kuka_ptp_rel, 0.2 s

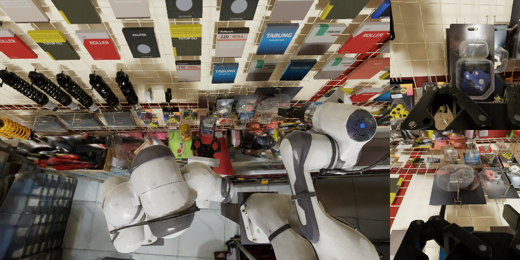R joints -4 -63 -8 -159 -3 125 -8, 348 -337 868, 48 0 -88, 1 100 0, 88. L joints -69 20 -3 -157 114 91 4, 351 -32 605, 99 -11 -1, -11 -99 -2, 62. Camera 32 20 1640, 30 1 -95, -1 -100 -1

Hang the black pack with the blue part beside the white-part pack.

R: GRIP(88.4)
L: PTP_REL {A1 -0.03, A2 -0.03, A3 0.02, A4 -0.09, A5 -0.01, A6 -0.03, A7 -0.05}
L: GRIP(21.9)
